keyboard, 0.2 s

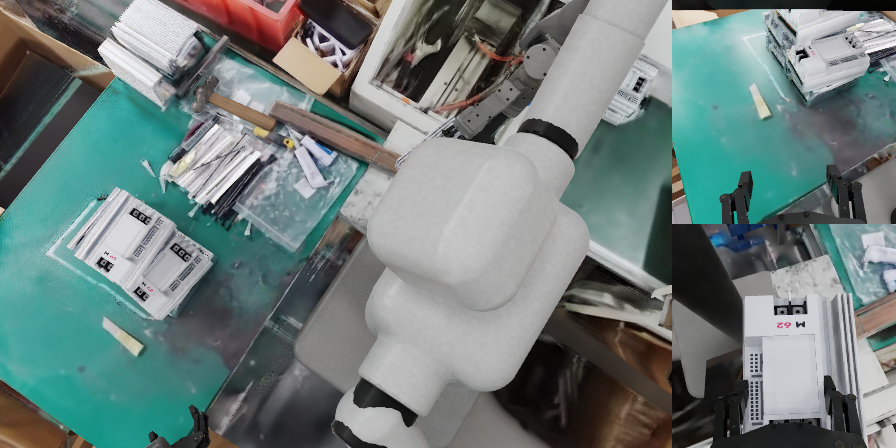R 238 1178 412, -47 78 -40, -65 0 76, 67. L -275 1130 -86, -43 58 69, 83 -4 55, 72. Camera 1414, 0 97 23, 100 0 0

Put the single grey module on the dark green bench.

R> d27 r1 s7 x41
